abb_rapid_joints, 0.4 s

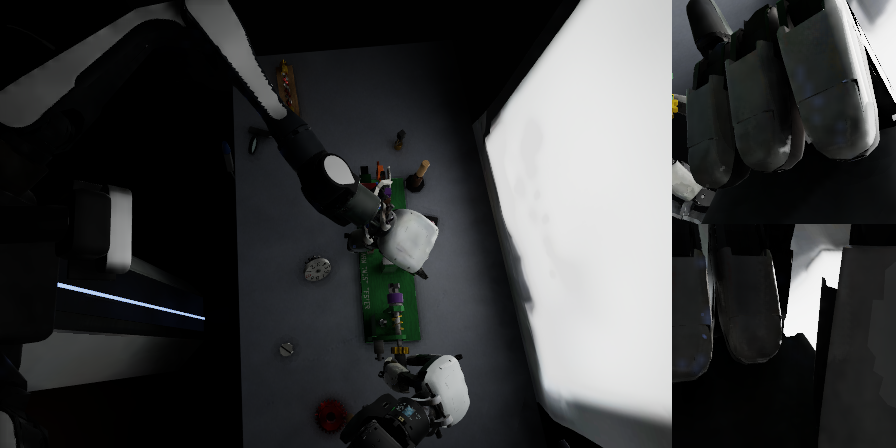R joints -21 -60 71 -22 -17 -9, 473 -177 117, -25 67 -70, -95 -5 30, 17, tips 33 93 68, 35 49 73, 22 72 5, 35 72 -11, 50 70 -24. L joints 12 -80 66 58 27 7, 473 20 133, -31 -42 -85, 86 -50 -6, 91, tips 28 -132 75, 34 -14 79, 19 -71 12, 34 -70 -2, 41 -78 -26. Camera 358 -130 866, 3 29 -96, 99 -11 0
T_ROB_R: MoveAbsJ [-20.6,-60.1,70.8,-21.7,-16.8,-9.3], vmax, fine, tool0;
T_ROB_R: g_MoveTo 17.1;
T_ROB_R: Set_thumb [33.1,93.5,68.3];
T_ROB_R: Set_index [35.1,49.2,73.2];
T_ROB_R: Set_middle [21.9,72.2,4.6];
T_ROB_R: Set_ring [35.0,72.3,-10.7];
T_ROB_R: Set_little [50.5,69.7,-23.7];
T_ROB_L: MoveAbsJ [12.2,-80.0,65.8,57.8,27.0,6.9], vmax, fine, tool0;
T_ROB_L: g_MoveTo 90.8;
T_ROB_L: Set_thumb [28.1,-131.8,75.2];
T_ROB_L: Set_index [33.5,-13.7,78.9];
T_ROB_L: Set_middle [19.4,-70.6,11.9];
T_ROB_L: Set_ring [34.3,-70.1,-2.3];
T_ROB_L: Set_little [41.0,-78.0,-26.3];

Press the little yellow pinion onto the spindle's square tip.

T_ROB_R: MoveAbsJ [-20.5,-60.7,70.8,-23.2,-16.9,-7.7], vmax, fine, tool0;
T_ROB_R: g_MoveTo 0.0;
T_ROB_R: Set_thumb [33.8,93.7,68.0];
T_ROB_R: Set_index [35.1,49.1,73.3];
T_ROB_L: g_MoveTo 93.8;
T_ROB_L: Set_thumb [28.3,-131.4,75.2];
